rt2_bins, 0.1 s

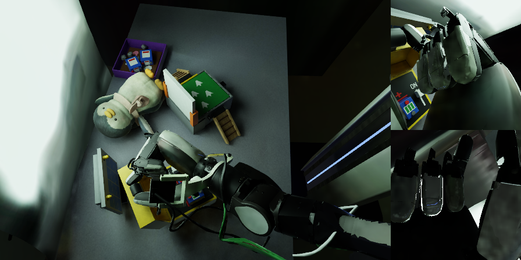R 410 -482 226, 23 -19 -95, -85 43 -29, 34, tips 41 102 69, 45 43 74, 24 75 5, 38 73 -10, 51 70 -25. L 578 266 197, 61 34 -71, 48 -88 0, 19, tips 35 -92 73, 37 -46 76, 22 -73 12, 37 -72 -1, 51 -71 -14. Camera 461 380 678, 1 -46 -89, -100 -2 0

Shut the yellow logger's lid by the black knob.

0 128 128 128 128 128 128 149 128 128 128 128 128 128 128 128 128 128 128 128 128 128 128 117 122 129 128 130 128 255 128 128 128 128 128 128 128 128 128 128 128 128 128 128 128
